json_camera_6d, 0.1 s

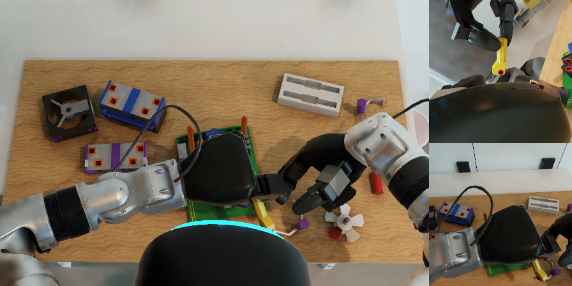R 106 85 770, -73 65 -21, -42 -17 89, 36, tips -31 61 136, -30 104 128, -56 40 57. L 56 72 746, 46 30 84, 89 -22 -41, 12, tips 0 73 129, 3 92 132, 43 42 57. Camera 859, -1 -38 -92
{"right": {"position": [0.106, 0.085, 0.770], "rotation": [-0.545, -0.737, -0.400, -0.419, -0.173, 0.891], "gripper": 0.036, "thumb": [-0.031, 0.061, 0.136], "index": [-0.030, 0.104, 0.128], "middle": [-0.056, 0.040, 0.057]}, "left": {"position": [0.056, 0.072, 0.746], "rotation": [-0.060, -0.929, 0.365, 0.887, -0.217, -0.407], "gripper": 0.012, "thumb": [0.000, 0.073, 0.129], "index": [0.003, 0.092, 0.132], "middle": [0.043, 0.042, 0.057]}}

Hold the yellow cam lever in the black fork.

{"right": {"position": [0.106, 0.083, 0.770], "rotation": [-0.551, -0.732, -0.401, -0.421, -0.171, 0.891], "gripper": 0.043, "thumb": [-0.031, 0.061, 0.136], "index": [-0.030, 0.103, 0.127], "middle": [-0.056, 0.040, 0.057]}, "left": {"position": [0.056, 0.072, 0.746], "rotation": [-0.060, -0.929, 0.365, 0.887, -0.217, -0.408], "gripper": 0.000, "thumb": [0.000, 0.073, 0.129], "index": [0.003, 0.092, 0.132], "middle": [0.043, 0.042, 0.057]}}
